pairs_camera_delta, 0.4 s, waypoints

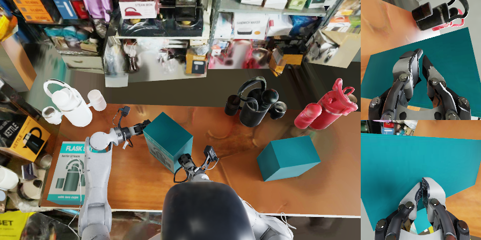R 11 159 1064, -34 -46 82, 39 72 57, 0. L -135 25 1128, 86 -28 42, 38 -18 -91, 0. Camera 1210, 0 -47 -88

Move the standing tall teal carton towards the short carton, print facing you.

R: position x=+15 y=-23 z=-11 rotation rx=-0.8 ry=+0.4 rz=-0.8 | L: position x=+19 y=-8 z=-18 rotation rx=+1.1 ry=-2.0 rz=+0.2
